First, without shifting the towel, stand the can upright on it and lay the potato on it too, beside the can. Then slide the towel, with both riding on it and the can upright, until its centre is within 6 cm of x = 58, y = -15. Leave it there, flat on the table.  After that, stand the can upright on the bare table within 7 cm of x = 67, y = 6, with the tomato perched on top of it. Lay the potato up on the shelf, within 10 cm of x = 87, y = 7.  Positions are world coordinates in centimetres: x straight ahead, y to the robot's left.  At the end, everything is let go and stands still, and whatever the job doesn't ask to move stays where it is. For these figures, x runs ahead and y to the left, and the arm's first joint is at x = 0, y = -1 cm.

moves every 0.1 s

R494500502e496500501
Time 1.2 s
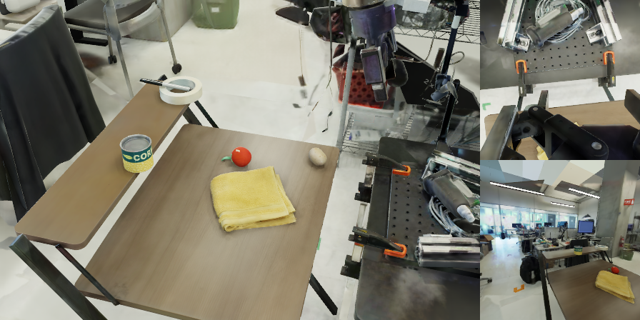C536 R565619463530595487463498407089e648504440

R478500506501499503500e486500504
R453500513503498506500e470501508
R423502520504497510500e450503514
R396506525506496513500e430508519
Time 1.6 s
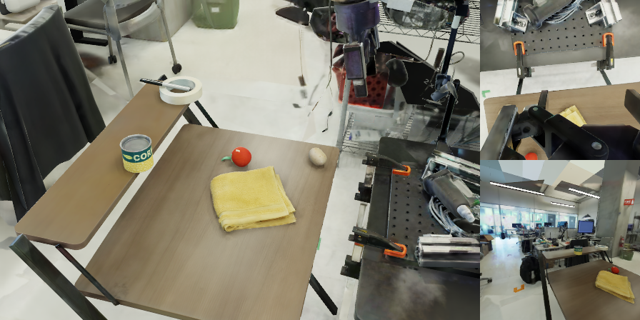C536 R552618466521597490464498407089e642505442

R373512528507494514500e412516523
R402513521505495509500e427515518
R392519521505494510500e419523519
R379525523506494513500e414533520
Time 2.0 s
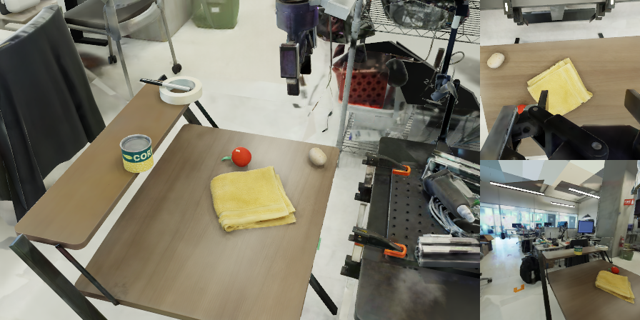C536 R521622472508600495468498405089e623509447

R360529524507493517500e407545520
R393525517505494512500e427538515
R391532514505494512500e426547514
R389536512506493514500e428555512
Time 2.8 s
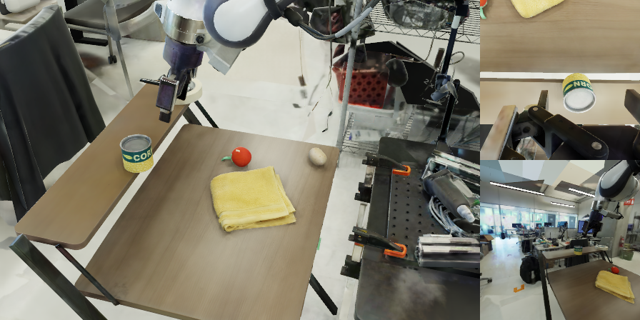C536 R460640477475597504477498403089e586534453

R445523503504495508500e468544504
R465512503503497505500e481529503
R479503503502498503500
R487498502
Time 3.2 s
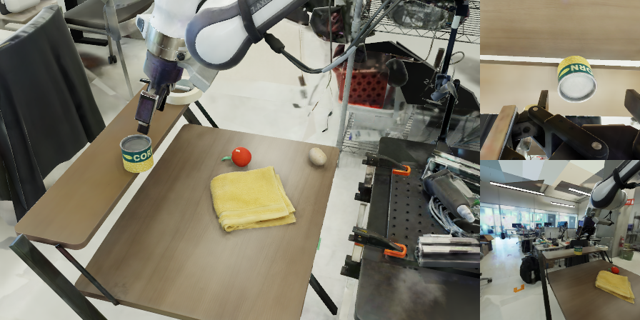C536 R450645478471595505479499402089e579543454

R492497502
R495499501
R496501501
R497502501
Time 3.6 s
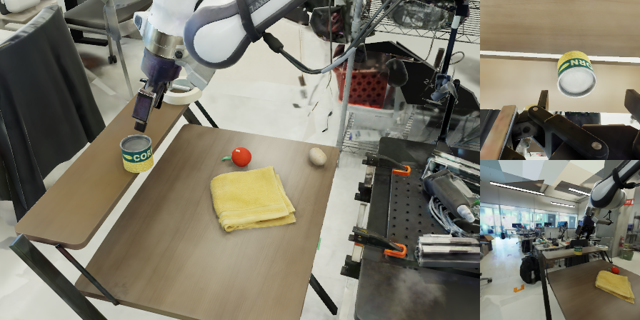C536 R449644478470595506480500402089e579543454

R498502501
R499502501
hold
hold
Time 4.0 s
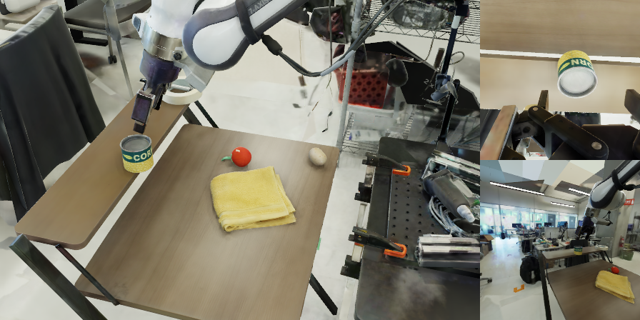C536 R449645478470595506480500402089e578544454

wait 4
R495508501
R489517503
R485528504
R483536504
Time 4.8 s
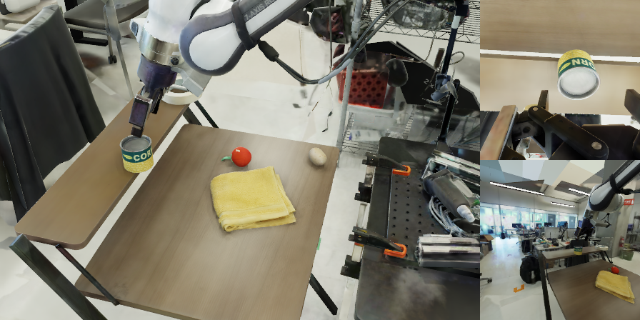C536 R447649478470595506480500402089e576548454

R484536504
R485532504
R487526503
R488521503
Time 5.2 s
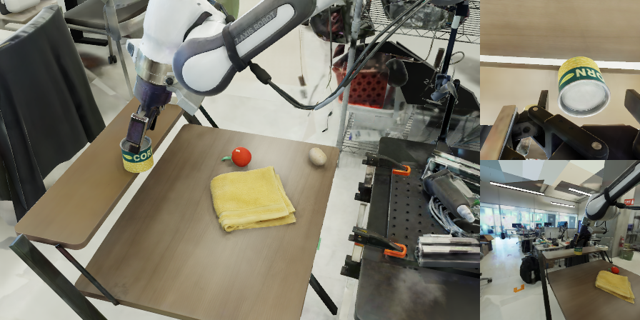C536 R444659479471596506480499402089e573556455

R489520503
R490520502
R491519502
R492517502
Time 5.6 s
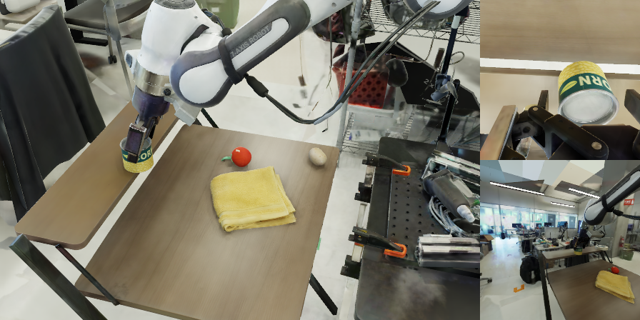C536 R443664479471596505480499402089e571561456

R493511502
R494506501
R495502501
R496500501
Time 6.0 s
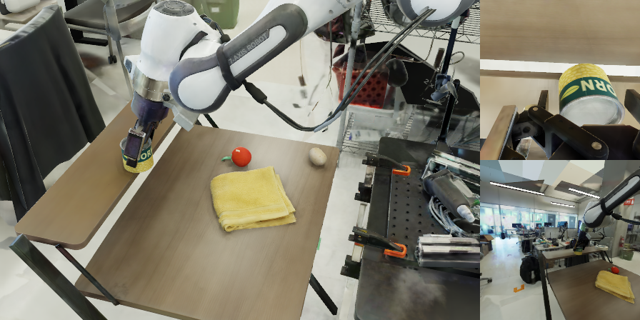C536 R442667480471595505479499402089e570563456

R497499500501499501460
R498500500501499501460
R498500500501499501460
R499501500501499500460
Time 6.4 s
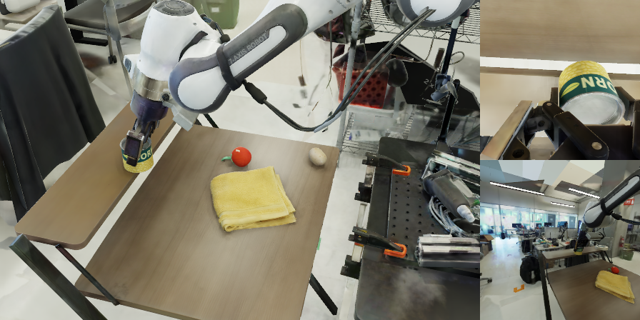C536 R442666480470595506480500402066e570563456

R500501500500499500460
R500501500500500500460
R502492500500500500460
R504483500500500500460
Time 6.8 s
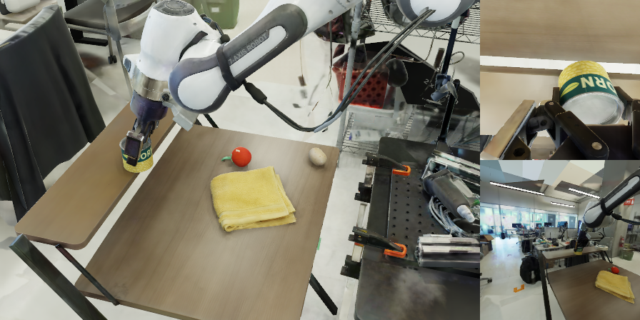C536 R441666480470595506480500402064e570563456

R518481500500502500490
R533481500500504499490
R548488499500506499490
R559495499499509498490
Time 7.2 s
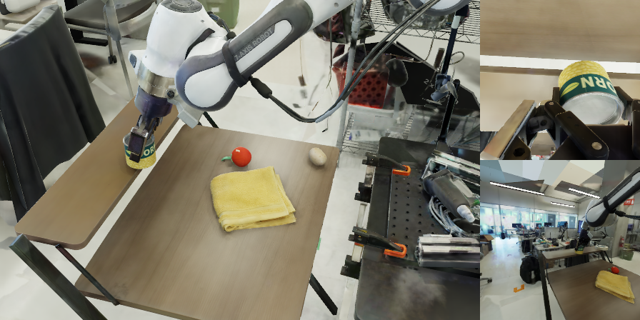C536 R445664480468594507479500402064e572558455

R566501499499511498490
R568504498499512497490
R569505497500512497490
R569505496500512498490
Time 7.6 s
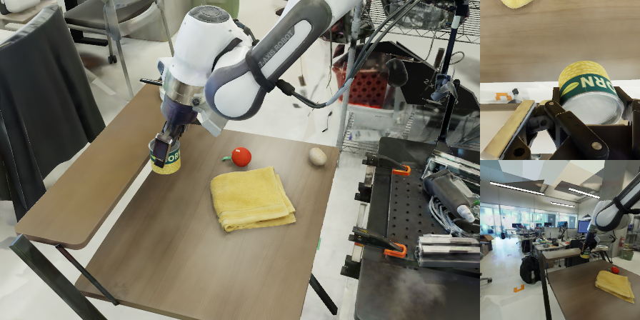C536 R458669481469595509471500404064e576549454

R568504496499512498490
R567503497499512498490
R566502498499512499490
R565502498499512499490
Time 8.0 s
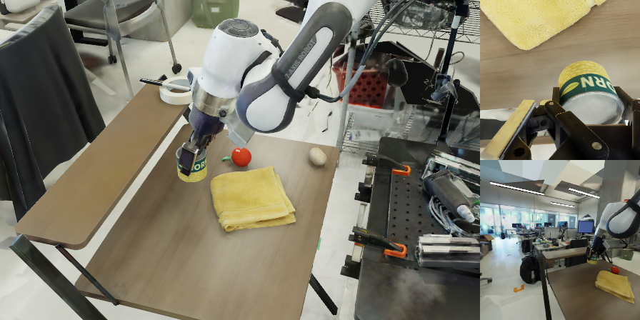C536 R472674481471595512463500407064e578543452

R565502497499513499490
R565502497499513499490
R564502496499513499490
R563502496499513499490
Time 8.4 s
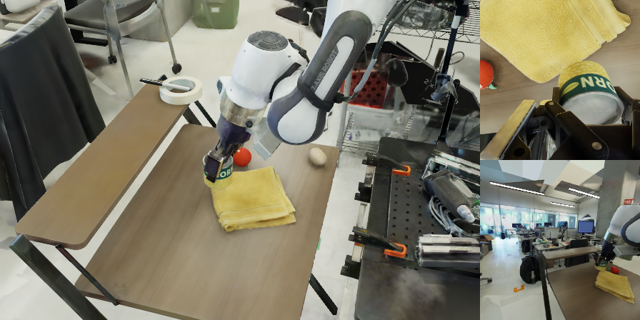C536 R486679481472595515455501411064e581539449

R562502496499513500490
R560503497498513500490
R556505497498512500490
R550505497498511500490
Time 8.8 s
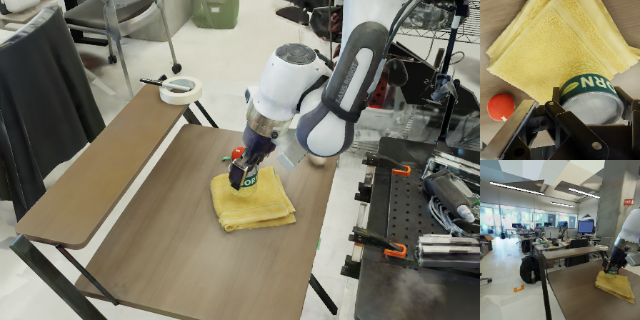C536 R500684481474595517448501415064e582537446

R543503498499510500490
R534504498499509500490
R526504498499507500490
R520504498499506501490
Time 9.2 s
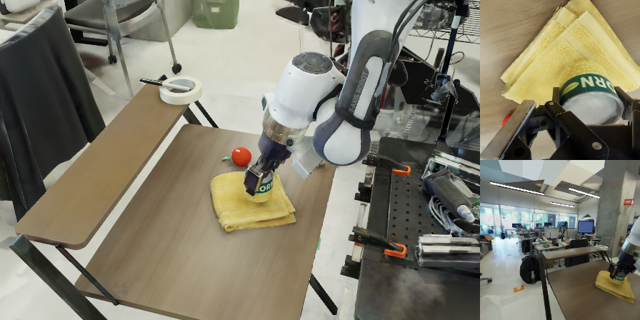C536 R507687480475595518444501417064e581537445

R516505500499506501490
R514505500499505501490
R512506501499505500490
R510506500499505500490
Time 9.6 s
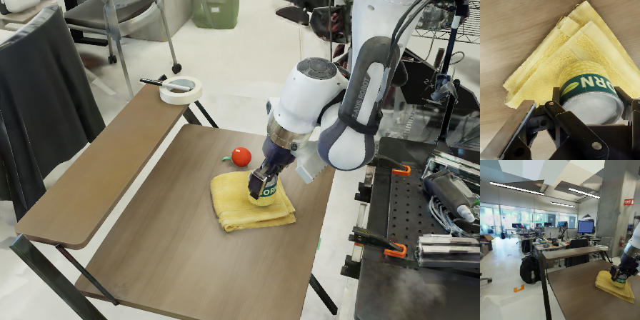C536 R509690480475595518444501417064e580539445

R509506500499505500490
R507504500499505501490
R505502500499505501490
R504500500499505501490
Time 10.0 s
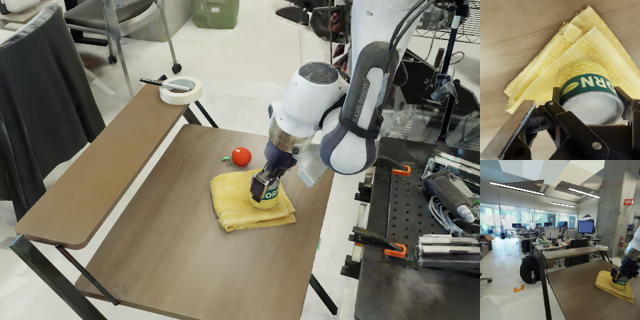C536 R510692480475595519443501418064e579540445

R504498500499504501490
R503497500499504501490
R503497500499504501490
R504497500499504501490
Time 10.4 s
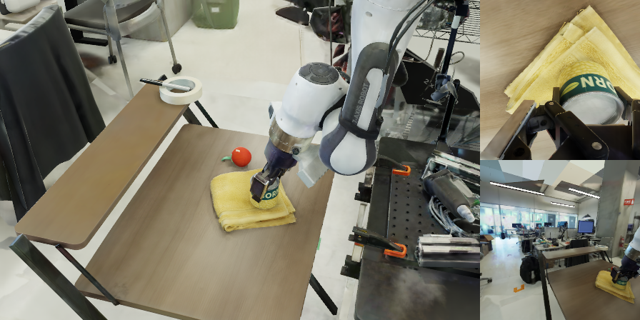C536 R510692481475595519443501418064e579540445

R504497499499504500490
R504497498
R504498498
R504498498
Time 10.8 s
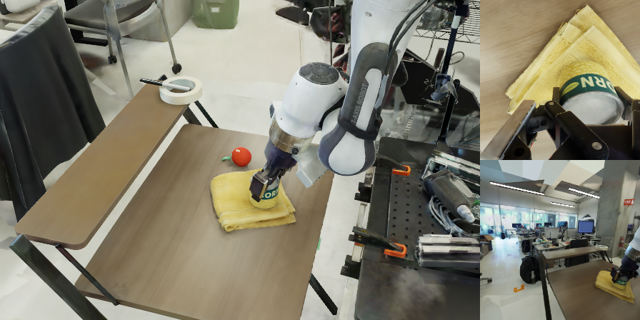C536 R511692481475595519440500420064e579540445

R504498499
R503497499
R502497500
R501496500
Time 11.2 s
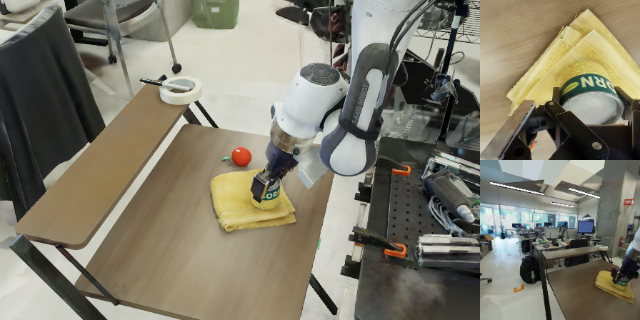C536 R511692480475595519440500420064e579540444

R501496500
R501497500
hold
hold
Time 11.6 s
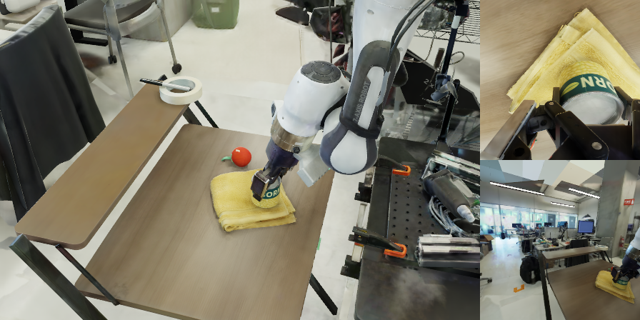C536 R511691480475595519440500420064e580539444

hold
hold
hold
hold
hold
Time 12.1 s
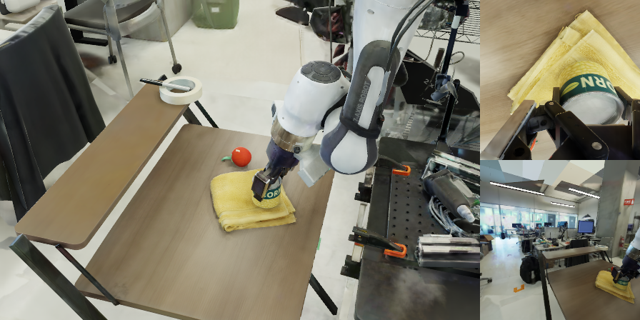C536 R512691480476595519440500420064e580539444

hold
hold
R499500501500499500525
R499500501500499500525
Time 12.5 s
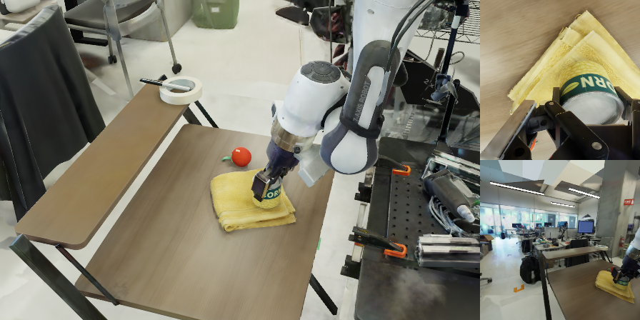C536 R512691480476595519440500420068e580539444

R499500501500499500525
R499500501500499500518
R502493500500499500510
R505486498
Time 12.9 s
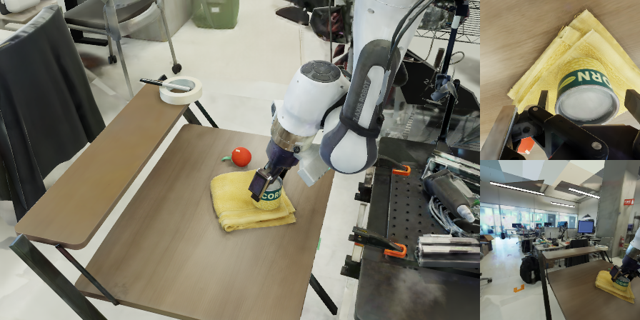C536 R511691480475595519440500420089e581539444

R507479499
R510474498
R514472502499501500500
R517471505499502499500
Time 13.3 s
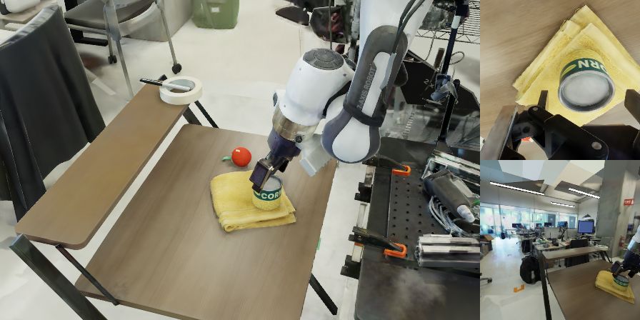C536 R512684481475595519439500420089e584534445

R524476514497507498500
R529479523495511497500
R532487530494514496500
R532494534493516497500
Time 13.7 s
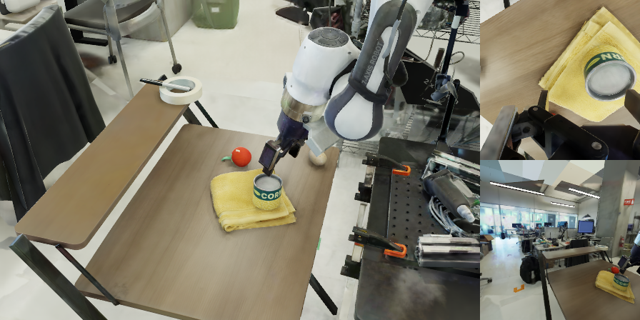C536 R520679489481597518432500427089e590528448

R530500534493517497500
R528504532492517497500
R527506531492518497478
R524506531492517498478
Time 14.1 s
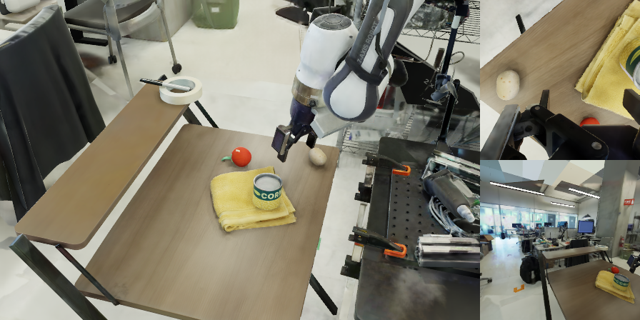C536 R530680500488598514420499440082e593527456

R522505533493517498481
R520505534493517498491
R519505535493517497500
R518506535493517497500
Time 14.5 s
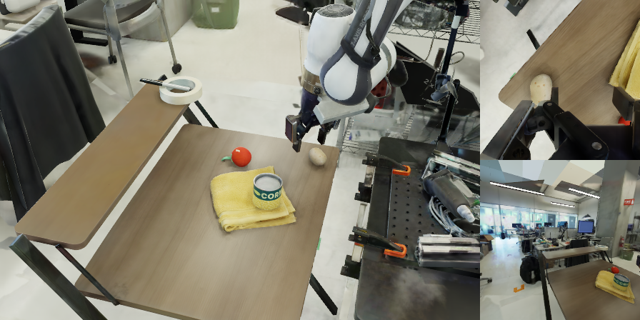C536 R539681511495599509411499454067e596527463

R516507534493516498500
R513509530494515498500
R510510526495512499500
R507513521496510499500
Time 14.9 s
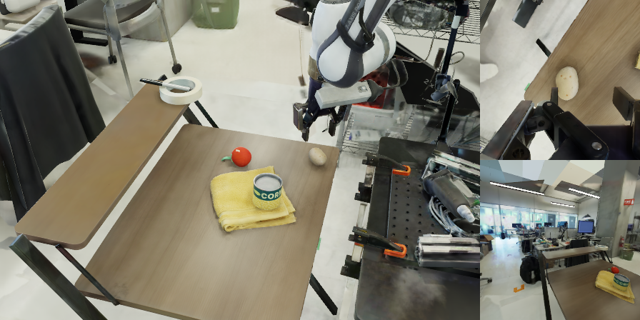C536 R545680519498600504406500467068e598527467

R504515518497508499500
R501516515497507500500
R499516513498506500500
R499515512498505500500
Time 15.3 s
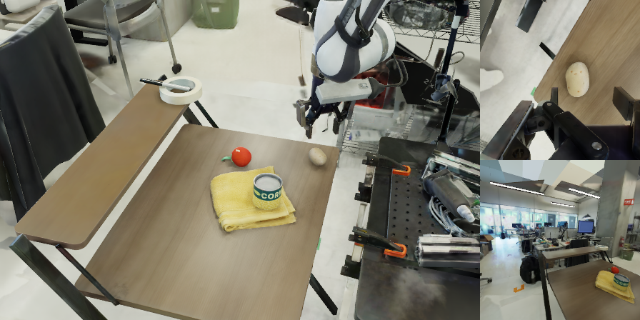C536 R548682523500600502404500473068e598528470

R497513510498504500500
R496515509499503500500
R496516508499503500500
R496518508499503500500
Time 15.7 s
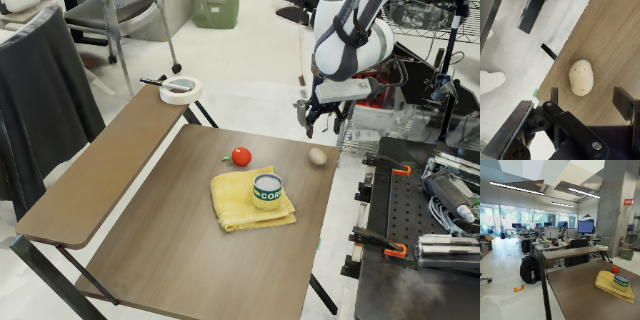C536 R548683524501600501403501475068e598529471

R496517507499503501500
R495515507
R495513506
R494511506
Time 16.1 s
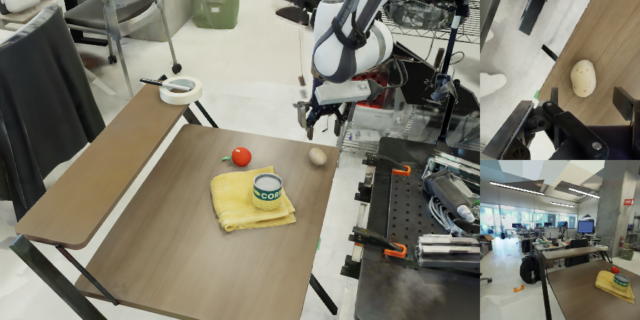C536 R549684525501600500403501476068e597530472

R494511505
R494510505
R495510505
R497508504
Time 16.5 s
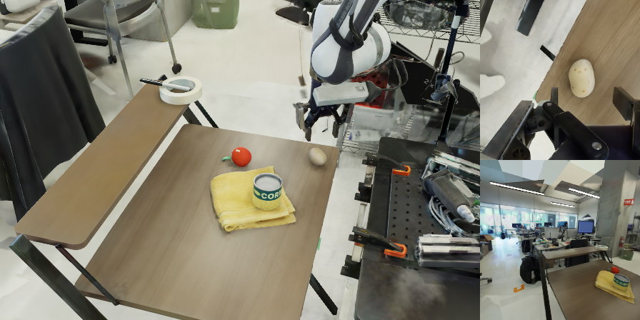C536 R548686525500600499403500477068e597531473

R498505503
R498502502
R499499501
R499498500
